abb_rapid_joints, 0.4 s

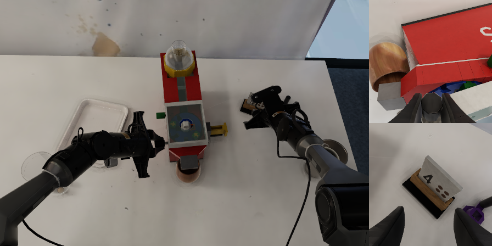R joints -2 105 -62 15 6 -36, 481 -267 112, 71 5 -70, 31 -92 24, 46. L joints -30 89 -59 -36 30 -93, 328 51 167, 40 -52 -75, 91 12 40, 19. Camera -5 -18 854, 50 0 -86, 2 -100 1
T_ROB_R: MoveAbsJ [-1.6,105.2,-62.1,15.2,6.2,-35.9], vmax, fine, tool0;
T_ROB_R: g_MoveTo 46.4;
T_ROB_L: MoveAbsJ [-29.8,88.6,-59.0,-35.8,30.0,-92.5], vmax, fine, tool0;
T_ROB_L: g_MoveTo 18.8;

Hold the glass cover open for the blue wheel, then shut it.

T_ROB_R: MoveAbsJ [-18.8,116.9,-73.8,53.1,23.5,-77.0], vmax, fine, tool0;
T_ROB_R: g_MoveTo 47.6;
T_ROB_L: MoveAbsJ [-29.4,89.8,-56.5,-42.2,26.5,-84.6], vmax, fine, tool0;
T_ROB_L: g_MoveTo 13.0;
